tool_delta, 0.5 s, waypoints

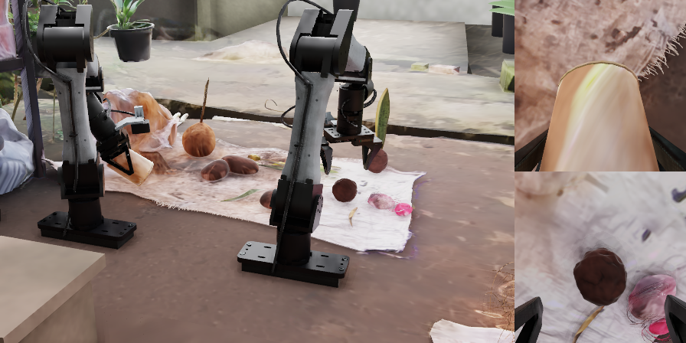R 214 439 1253, 0 100 6, 96 -2 27, 97. L -306 450 1280, 48 87 9, 20 -1 -98, 65. Camera 524, 0 34 94, 100 -1 0

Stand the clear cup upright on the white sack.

R498498495502500497501 L557498522503554499497
